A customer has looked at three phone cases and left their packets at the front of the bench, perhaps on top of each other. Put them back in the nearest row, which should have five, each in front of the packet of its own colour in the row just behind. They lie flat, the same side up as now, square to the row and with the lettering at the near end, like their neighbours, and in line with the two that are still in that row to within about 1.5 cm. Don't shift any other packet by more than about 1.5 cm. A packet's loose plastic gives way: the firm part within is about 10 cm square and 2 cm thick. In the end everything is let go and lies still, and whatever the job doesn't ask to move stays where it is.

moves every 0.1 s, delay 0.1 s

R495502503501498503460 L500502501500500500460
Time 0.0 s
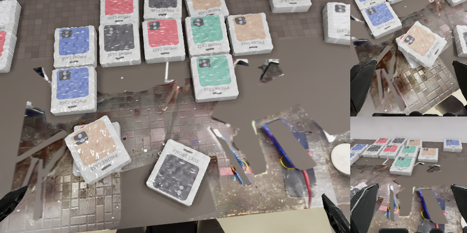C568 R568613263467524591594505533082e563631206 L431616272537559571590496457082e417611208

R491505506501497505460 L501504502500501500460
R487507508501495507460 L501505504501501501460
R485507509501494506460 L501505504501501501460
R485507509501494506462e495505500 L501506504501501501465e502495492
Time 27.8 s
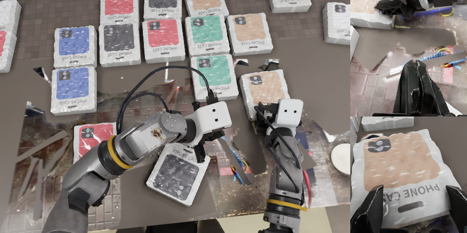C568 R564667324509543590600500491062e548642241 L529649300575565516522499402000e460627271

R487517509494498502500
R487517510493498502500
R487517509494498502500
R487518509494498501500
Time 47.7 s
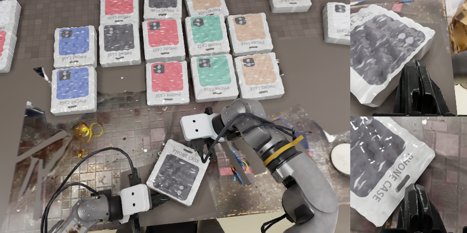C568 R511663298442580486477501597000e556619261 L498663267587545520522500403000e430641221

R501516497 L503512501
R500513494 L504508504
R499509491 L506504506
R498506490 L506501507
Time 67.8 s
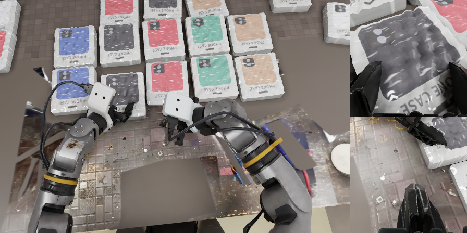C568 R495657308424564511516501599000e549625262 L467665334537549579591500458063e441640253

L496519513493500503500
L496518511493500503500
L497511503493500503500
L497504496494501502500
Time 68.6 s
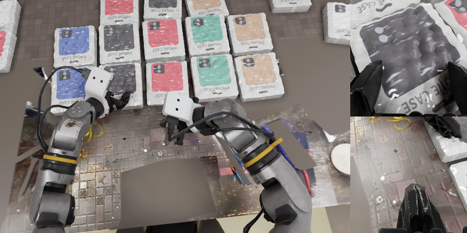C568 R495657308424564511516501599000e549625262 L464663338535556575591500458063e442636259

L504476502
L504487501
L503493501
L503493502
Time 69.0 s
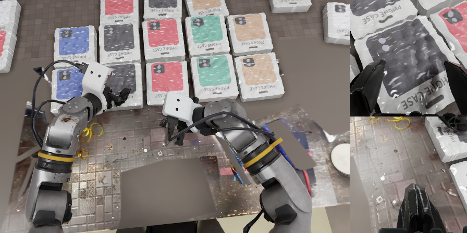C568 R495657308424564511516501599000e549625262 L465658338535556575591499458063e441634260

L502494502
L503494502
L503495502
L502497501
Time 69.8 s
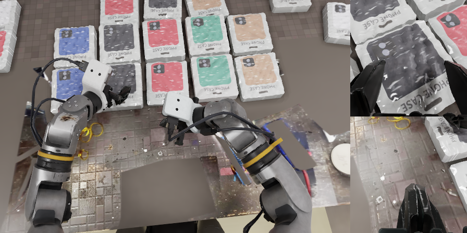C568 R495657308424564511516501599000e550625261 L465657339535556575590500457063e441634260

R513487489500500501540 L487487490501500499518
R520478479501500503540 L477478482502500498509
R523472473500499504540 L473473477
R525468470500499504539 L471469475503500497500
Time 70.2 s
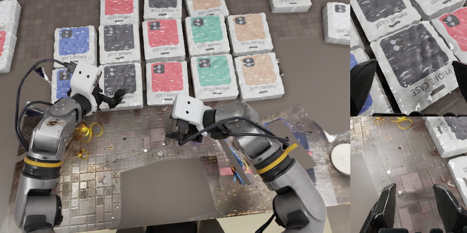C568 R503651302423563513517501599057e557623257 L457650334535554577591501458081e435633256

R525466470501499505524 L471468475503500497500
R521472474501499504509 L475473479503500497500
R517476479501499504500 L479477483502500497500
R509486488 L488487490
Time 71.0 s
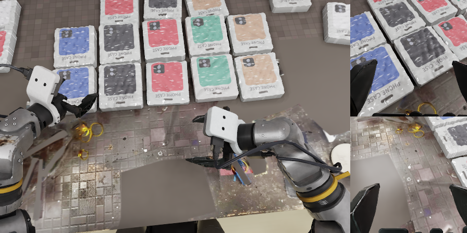C568 R511639292419558513515500599079e567620248 L448638325538549579590500456081e427630249

R503503500 L496503499
R502502500 L496502499
L497501499
L498501500
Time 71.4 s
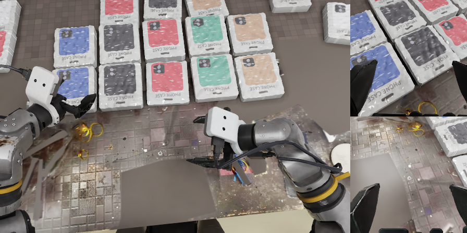C568 R512639292419558513516501599079e568620248 L447638325538549579590499457081e426630249

hold
hold
hold
hold
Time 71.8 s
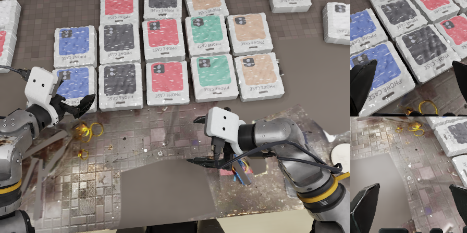C568 R512639292420558513516501599079e568620248 L447639325537549579591499458081e426630249

hold
hold
hold
hold
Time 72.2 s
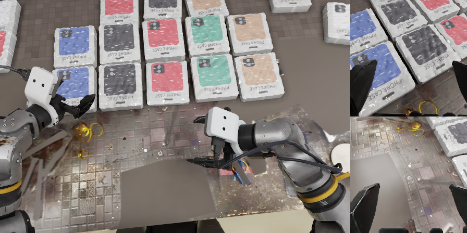C568 R512639292420558513516501599079e568620248 L447639325537549579591499458081e426630249

hold
hold
hold
hold
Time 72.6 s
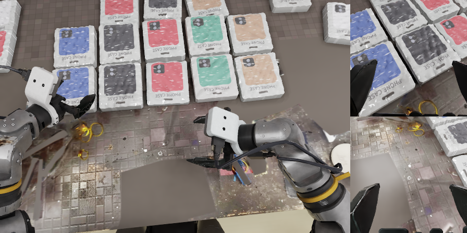C568 R512639292420558513516501599079e568620248 L447639325537549579591499458081e426630249

hold
hold
hold
hold
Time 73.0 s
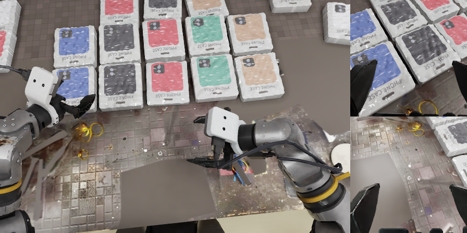C568 R512639292420558513516501599079e568620248 L447639325537549579591499458081e426630249

done
